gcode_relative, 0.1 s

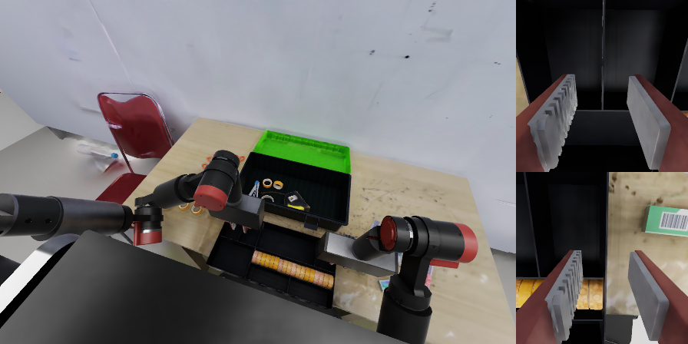R 319 -131 75, 14 0 -99, 0 -100 0, 29. L 334 156 74, 1 -1 -100, 0 -100 1, 31. Base. Head 18 52. Camera 106 18 660, 59 20 -78, 30 -95 -1

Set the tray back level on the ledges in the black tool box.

T1 G91 G1 X0.3 Y-0.2 Z-2.8 A0.0 B0.0 C0.0 S28.4
T2 G91 G1 X-1.2 Y-0.9 Z-3.3 A-0.1 B0.1 C0.1 S30.0
